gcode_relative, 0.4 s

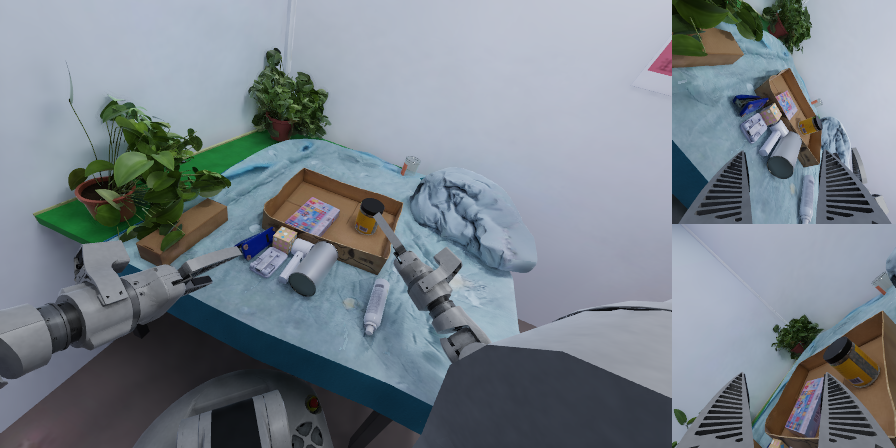R 346 -416 200, 100 6 8, 10 -68 -73, 99. L 293 4 181, 58 -72 -38, -13 -54 83, 97. Base. Head -24 41. Camera -109 0 632, 68 -40 -61, -35 -91 20

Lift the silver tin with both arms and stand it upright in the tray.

T1 G91 G1 X-8.7 Y12.9 Z-7.4 A12.2 B11.3 C5.3 S98.7
T2 G91 G1 X9.3 Y-54.4 Z-14.7 A3.4 B6.1 C-11.6 S96.3
